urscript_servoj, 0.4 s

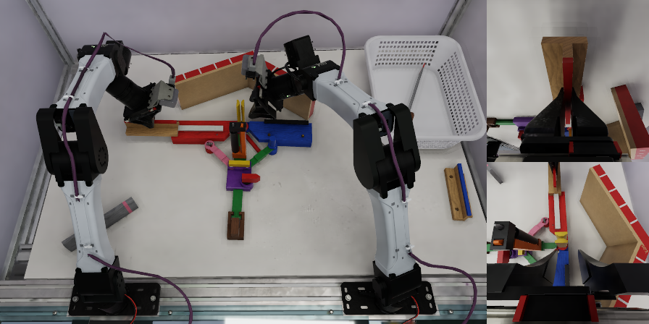R joints 21 126 103 -28 -49 -48, 458 -9 107, 11 85 -51, 99 -8 7, 45. L joints 0 131 116 -76 29 93, 443 258 64, -1 -48 -87, 100 -4 1, 8. Camera -177 -14 929, 50 3 -87, 0 -100 -3
servoj([0.3629, 2.2002, 1.7949, -0.4913, -0.8638, -0.8406]) # right
rq_move(126) # right
servoj([0.0047, 2.2902, 2.0180, -1.3204, 0.4999, 1.6214]) # left
rq_move(232) # left

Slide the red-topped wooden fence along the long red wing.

servoj([0.3670, 2.2370, 1.7904, -0.4964, -0.9113, -0.8383]) # right
rq_move(129) # right
rq_move(255) # left
